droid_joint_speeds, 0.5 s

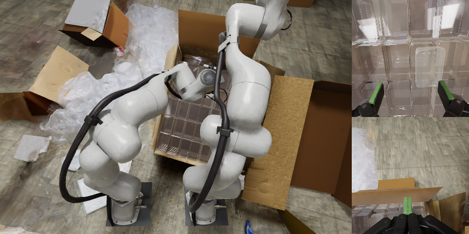R joints -11 -1 -7 -75 2 123 1, 655 -420 919, 73 -19 -66, -27 -96 -2, 0. L joints -18 5 -27 -111 30 141 -47, 521 -232 553, 53 -13 -84, -26 -97 -1, 91. Camera -196 -41 1380, 54 -2 -84, 0 -100 2

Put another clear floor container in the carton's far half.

[0.00, 0.00, 0.00, 0.00, 0.00, 0.00, 0.00, 1.00, 0.12, -0.24, 0.13, -0.21, -0.40, 0.03, 0.49, 0.00]
